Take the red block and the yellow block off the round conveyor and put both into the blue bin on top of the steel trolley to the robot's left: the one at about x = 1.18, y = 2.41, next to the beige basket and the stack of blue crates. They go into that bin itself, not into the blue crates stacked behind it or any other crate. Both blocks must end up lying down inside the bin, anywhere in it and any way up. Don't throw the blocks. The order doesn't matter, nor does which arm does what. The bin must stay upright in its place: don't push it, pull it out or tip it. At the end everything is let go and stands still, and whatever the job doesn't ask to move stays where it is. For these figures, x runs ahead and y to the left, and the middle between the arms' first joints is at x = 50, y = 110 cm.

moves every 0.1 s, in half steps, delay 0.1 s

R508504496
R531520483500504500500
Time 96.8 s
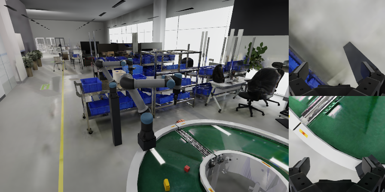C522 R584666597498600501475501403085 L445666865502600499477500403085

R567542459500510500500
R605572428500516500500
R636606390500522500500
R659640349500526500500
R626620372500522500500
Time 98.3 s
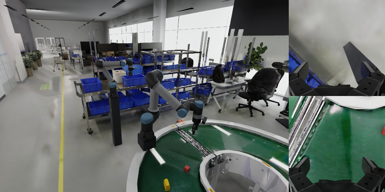C522 R622719534500600501443501418085 L445666865502600499477500403085

R456650335499524502500
R435660330499526502500
R417660339499528502500
R403660345500528500500
R397652362500528500500
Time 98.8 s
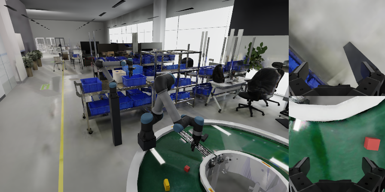C522 R615743507500600500432500427085 L445666865502600499477500403085

R402628389500522500500
R421596423502518501500
R446564454501510503500
R466538476501506503500
R480522491
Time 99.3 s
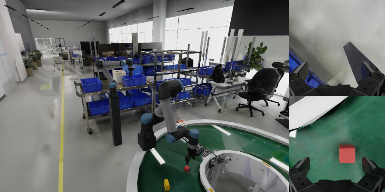C522 R603759492501600500425500434085 L445666865502600499477500403085

R488512498
R491508501
R492506504
R495502503
hold
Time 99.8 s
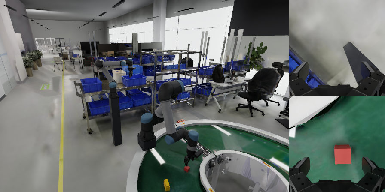C522 R602760492500600500425500434085 L445666865502600499477500403085

hold
hold
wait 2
R498506499501500498474
R496512499501498498474
R493520496501498498474
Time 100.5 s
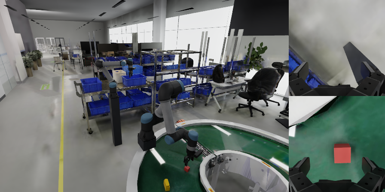C522 R601761492500600500425500434085 L445666865502600499477500403085

R491526497
R489530496500498500483
R489530496
R489530496
R491532497500498500500
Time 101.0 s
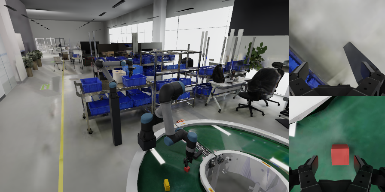C522 R600764491500600500426500433059 L445666865502600499477500403085

R491532497
R492534497
R492532497
R492530497501498498500
R494526498
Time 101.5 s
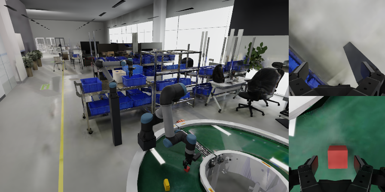C522 R599769491500600500426500433060 L445666865502600499477500403085

R496524499
R497522501
R497522501
R499520502
R500518500
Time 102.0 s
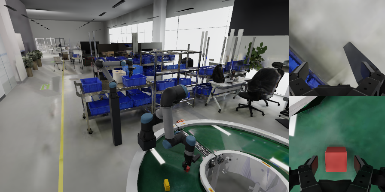C522 R598772491501600500427501432060 L445666865502600499477500403085

R500516500
R500516500
R500514500
R501512498
R503512499
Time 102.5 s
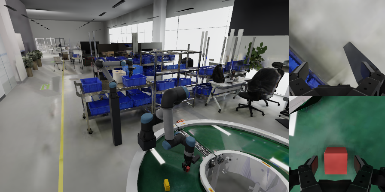C522 R598774491500600500427501432060 L445666865502600499477500403085

R503512499
R503510499
R503510499
R503510497
R503510497
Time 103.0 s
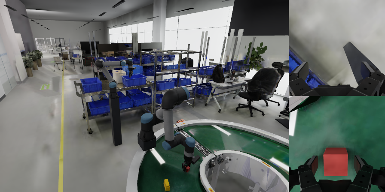C522 R598775491500600501427501432060 L445666865502600499477500403085

R503510497
R503510497
R503508497
R503506497
R503504497
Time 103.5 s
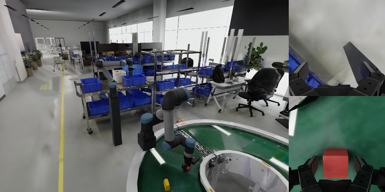C522 R598777491500600501427501432060 L445666865502600499477500403085

R503502499500500500460
R503500499500500500460
R503500499500500500460
hold
R500500500500500500460
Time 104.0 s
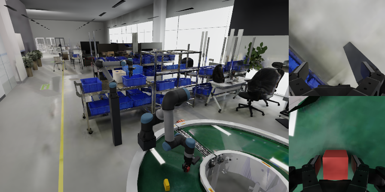C522 R598777491501600500427501432036 L445666865502600499477500403085

R499500502500500500464
R499500502500500500467
R499498502500500500467
R499470502500500500467
R499442502
R504396508
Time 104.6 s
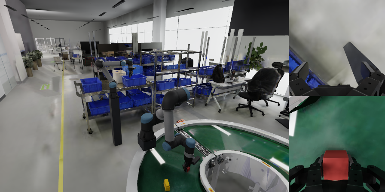C522 R598775491501600500427501432033 L445666865502600499477500403085

R506360515499498497490
R525348544499492485490
R542348575496488473490
R560360605496482461490
R551398591497484465490
